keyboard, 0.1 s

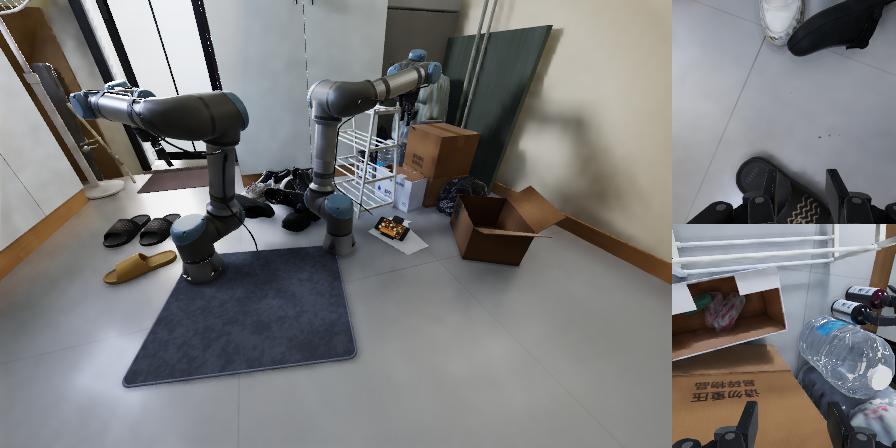R 369 258 1411, 1 94 34, -39 -30 87, 53. L -741 369 1070, 15 97 20, 65 6 -76, 38. Camera 700, 0 54 84, 100 0 0

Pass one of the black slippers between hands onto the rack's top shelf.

R> x1 L> a2 f4 e3 x1
